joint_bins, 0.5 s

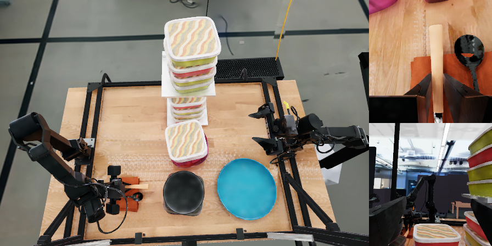R joints -2 1 0 22 -2 0, 3 -235 289, 0 94 35, 100 0 1, 80. L joints -61 90 30 -19 -39 -50, -155 252 34, 17 -63 -75, -97 3 -23, 14. Camera -256 16 968, 38 -2 -92, -4 -100 0

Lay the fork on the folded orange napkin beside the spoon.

146 149 135 130 144 123 255 127 130 129 128 126 127 77
